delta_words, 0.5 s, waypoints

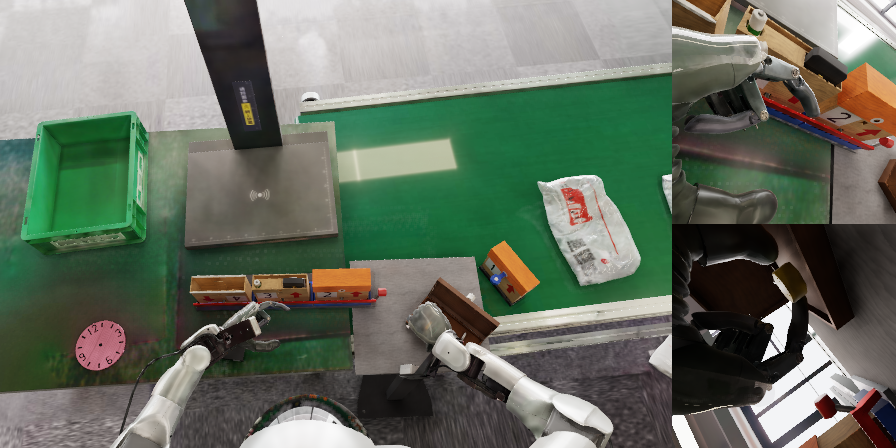R 230 1269 315, 34 82 45, -82 3 57, 26, tips 23 113 117, 23 145 121, 2 108 56, -15 114 66, -36 110 60. L -149 1170 281, 89 37 -25, -30 9 -95, 69, tips 22 -102 130, 23 -182 126, 2 -109 60, -15 -115 69, -37 -114 64. Camera 1300, -1 90 43, 100 1 0

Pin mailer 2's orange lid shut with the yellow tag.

R left 126 up 31 near 21 ccw 20 close 26 L right 0 open 3t500500500i500500500m500500500
